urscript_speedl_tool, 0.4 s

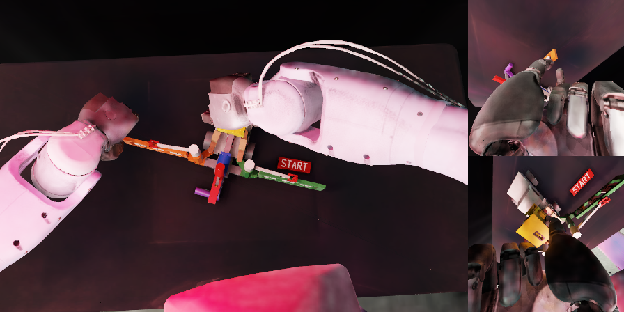R 4 754 246, 8 93 36, 96 2 -27, 54, tips -58 -57 201, -55 -124 203, -28 -75 101, -8 -76 93, 11 -84 84. L -230 811 214, -20 98 7, 23 -2 97, 16, tips -45 82 193, -44 106 191, -28 79 97, -7 80 91, 12 87 82. Camera 946, 0 98 20, 100 0 0

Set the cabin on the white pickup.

speedl(in_tool([-0.008, -0.003, 0.011, 0.03, -0.01, -0.03]), a=5) # right
rq_move(223) # right
set_thumb([0.000, 0.000, 0.000]) # right
set_index([0.000, 0.000, 0.000]) # right
set_middle([0.000, 0.000, 0.000]) # right
set_ring([0.000, 0.000, 0.000]) # right
set_little([0.000, 0.000, 0.000]) # right
speedl(in_tool([0.000, 0.000, 0.000, 0.00, 0.00, 0.00]), a=5) # left
rq_move(207) # left
set_thumb([0.000, 0.000, 0.000]) # left
set_index([0.000, 0.000, 0.000]) # left
set_middle([0.000, 0.000, 0.000]) # left
set_ring([0.000, 0.000, 0.000]) # left
set_little([0.000, 0.000, 0.000]) # left
